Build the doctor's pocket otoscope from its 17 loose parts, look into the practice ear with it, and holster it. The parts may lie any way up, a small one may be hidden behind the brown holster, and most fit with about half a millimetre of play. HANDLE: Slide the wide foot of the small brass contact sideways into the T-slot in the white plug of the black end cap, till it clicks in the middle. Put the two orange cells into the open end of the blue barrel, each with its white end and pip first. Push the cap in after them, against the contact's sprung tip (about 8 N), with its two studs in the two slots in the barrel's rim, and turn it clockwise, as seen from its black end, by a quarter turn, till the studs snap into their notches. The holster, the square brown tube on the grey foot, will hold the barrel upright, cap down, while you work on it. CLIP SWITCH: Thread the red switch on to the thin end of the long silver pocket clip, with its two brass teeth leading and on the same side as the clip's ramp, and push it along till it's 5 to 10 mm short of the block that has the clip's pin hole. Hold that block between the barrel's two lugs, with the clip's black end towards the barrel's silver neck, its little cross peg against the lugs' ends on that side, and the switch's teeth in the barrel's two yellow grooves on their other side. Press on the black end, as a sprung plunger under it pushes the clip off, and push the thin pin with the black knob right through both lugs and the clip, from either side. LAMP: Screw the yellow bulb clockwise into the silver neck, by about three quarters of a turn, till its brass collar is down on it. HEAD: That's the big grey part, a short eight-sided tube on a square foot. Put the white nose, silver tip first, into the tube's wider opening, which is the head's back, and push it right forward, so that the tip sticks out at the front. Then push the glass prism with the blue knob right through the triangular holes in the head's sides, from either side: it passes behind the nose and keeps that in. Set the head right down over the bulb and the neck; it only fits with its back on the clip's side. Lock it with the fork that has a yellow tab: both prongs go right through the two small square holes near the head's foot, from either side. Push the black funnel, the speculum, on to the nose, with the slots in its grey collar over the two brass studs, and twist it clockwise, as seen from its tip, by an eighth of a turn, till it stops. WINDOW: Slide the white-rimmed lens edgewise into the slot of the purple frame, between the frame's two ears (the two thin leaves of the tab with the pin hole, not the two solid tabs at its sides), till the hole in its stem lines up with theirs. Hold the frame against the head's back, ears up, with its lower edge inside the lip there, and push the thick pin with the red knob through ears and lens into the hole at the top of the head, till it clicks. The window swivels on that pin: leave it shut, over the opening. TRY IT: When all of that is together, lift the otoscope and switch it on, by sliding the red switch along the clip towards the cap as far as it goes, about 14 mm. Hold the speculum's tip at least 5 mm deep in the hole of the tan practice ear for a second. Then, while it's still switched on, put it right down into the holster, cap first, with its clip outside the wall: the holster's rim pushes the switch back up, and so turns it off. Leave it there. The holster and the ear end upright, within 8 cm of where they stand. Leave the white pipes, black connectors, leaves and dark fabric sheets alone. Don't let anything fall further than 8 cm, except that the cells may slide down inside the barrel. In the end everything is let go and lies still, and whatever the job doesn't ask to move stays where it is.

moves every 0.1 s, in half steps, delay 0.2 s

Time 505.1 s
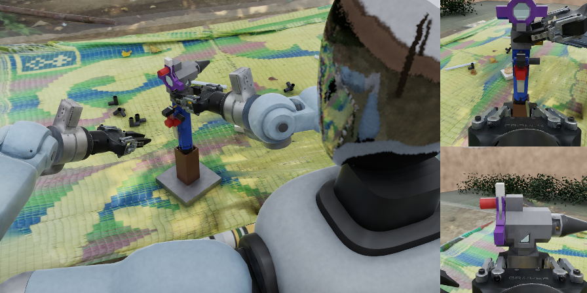C542 R469641461432525569571499571043e611622433 L453664443557550565574502433022e407610301

R501480504
R501480504
R501480504
R501482504
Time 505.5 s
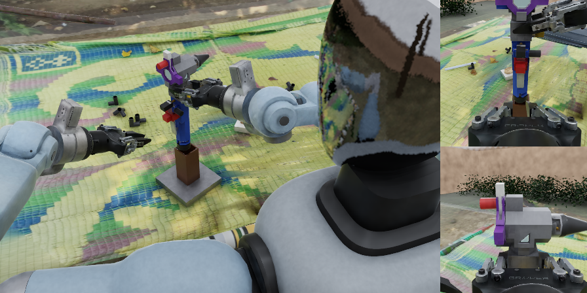C542 R469638461432525569571500571043e611622433 L453664443557550565574502433022e407610301

R499488502
R500494500
R500494500
R500496500
